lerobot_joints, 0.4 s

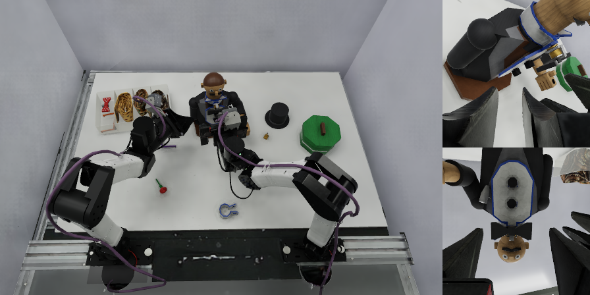R joints 50 101 49 50 37 0, 385 -4 168, 97 23 -3, -23 97 -3, 91. L joints -19 92 38 49 15 -40, 406 100 160, 83 -55 -10, -36 -66 65, 27. Camera -170 17 962, 50 -3 -87, -2 -100 3
{"right_j1.pos": 50.0, "right_j2.pos": 101.1, "right_j3.pos": 49.0, "right_j4.pos": 50.2, "right_j5.pos": 36.8, "right_j6.pos": 0.0, "right_grip.pos": 100, "left_j1.pos": -18.9, "left_j2.pos": 91.9, "left_j3.pos": 37.9, "left_j4.pos": 48.7, "left_j5.pos": 14.8, "left_j6.pos": -39.9, "left_grip.pos": 29}

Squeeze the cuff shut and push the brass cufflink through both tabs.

{"right_j1.pos": 50.3, "right_j2.pos": 100.0, "right_j3.pos": 48.5, "right_j4.pos": 51.8, "right_j5.pos": 38.7, "right_j6.pos": 0.2, "right_grip.pos": 100, "left_j1.pos": -18.9, "left_j2.pos": 91.9, "left_j3.pos": 37.9, "left_j4.pos": 48.7, "left_j5.pos": 14.8, "left_j6.pos": -39.9, "left_grip.pos": 30}
